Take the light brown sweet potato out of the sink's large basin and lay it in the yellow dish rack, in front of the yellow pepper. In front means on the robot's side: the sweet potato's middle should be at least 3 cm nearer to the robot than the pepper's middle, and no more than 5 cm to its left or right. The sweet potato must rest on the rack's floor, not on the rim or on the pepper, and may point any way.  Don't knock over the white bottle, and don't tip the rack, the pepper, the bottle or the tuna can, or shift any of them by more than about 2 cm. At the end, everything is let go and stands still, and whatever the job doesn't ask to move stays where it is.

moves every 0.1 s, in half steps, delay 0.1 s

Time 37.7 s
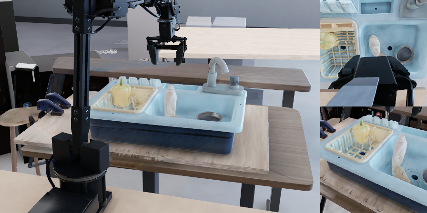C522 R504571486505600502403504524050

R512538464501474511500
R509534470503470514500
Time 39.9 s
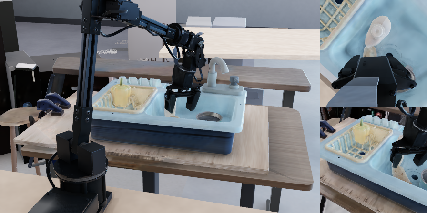C522 R512595474485599505415490449050

R494510492497502506500
R495506496498504505500
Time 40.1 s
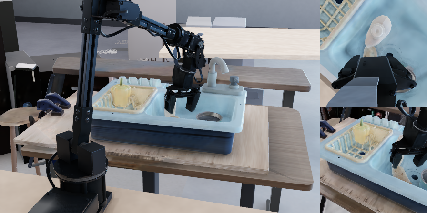C522 R512596474484599505415489449050

R496502497
R496502497
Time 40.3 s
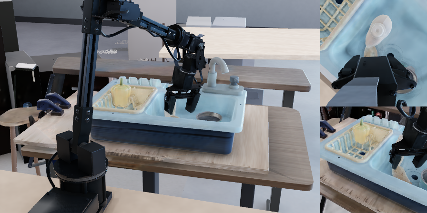C522 R512596474483598505415488449050

hold
hold
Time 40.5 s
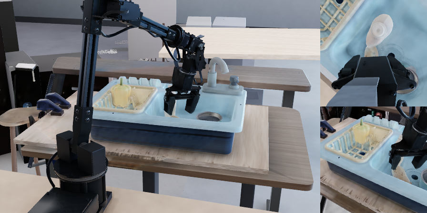C522 R511596473483598505415488449050

hold
R500506500
R499512498
R499512498
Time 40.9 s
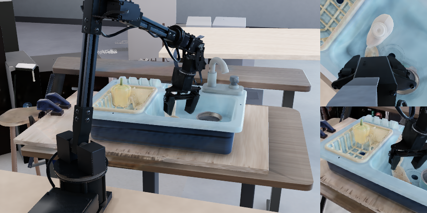C522 R511597473482598504415487450050

R500512500
R500514500
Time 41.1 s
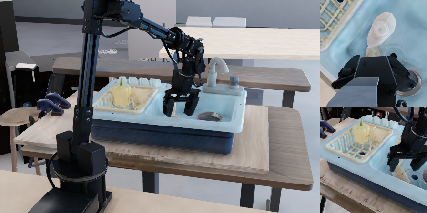C522 R511598473482598504415486450050

R499514498
R498514501
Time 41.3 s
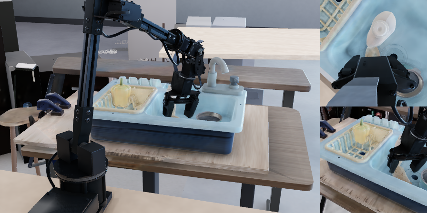C522 R511599473482598504414486450050

R499514503
R500514500
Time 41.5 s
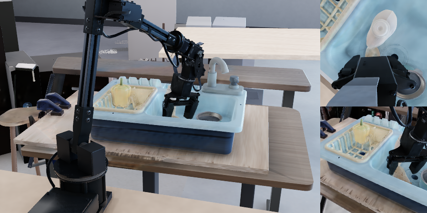C522 R511601472482598504414486451050

R498514501
R497514504
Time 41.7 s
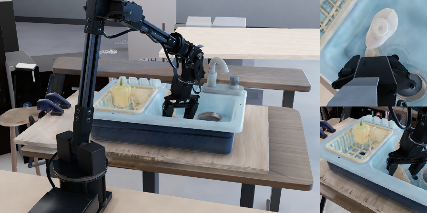C522 R510602472482598504414486451050

R499514503
R497514504
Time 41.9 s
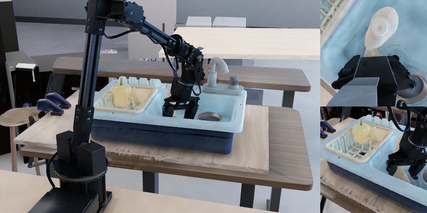C522 R511603472482598504414486451050

R495514503
R496514502
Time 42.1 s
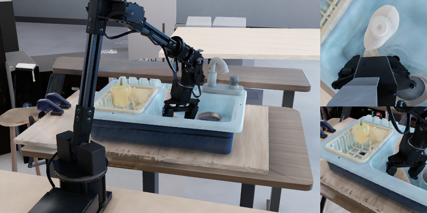C522 R510605472482598504414486451050

R497508504
R499504503
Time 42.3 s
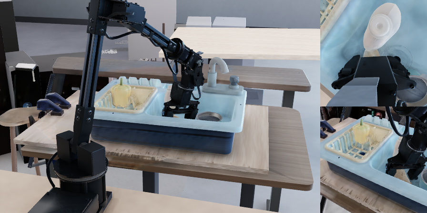C522 R510606472482598504414486451050

hold
hold
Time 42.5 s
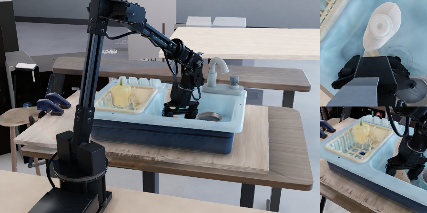C522 R510606472482598504414486451050

hold
hold
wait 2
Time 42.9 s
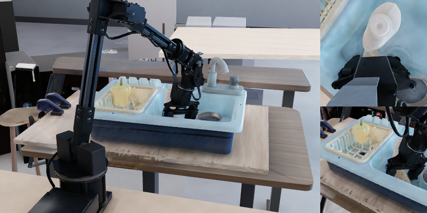C522 R510606472482598504414486451050

R501500502502498499460
R500500500500500500460
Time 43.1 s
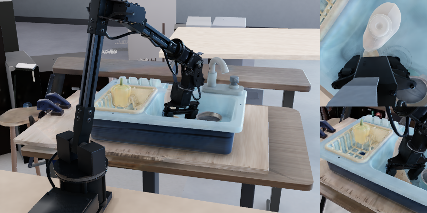C522 R510606472482598505414487451037

R498500501500500500464
R500500500500500500471
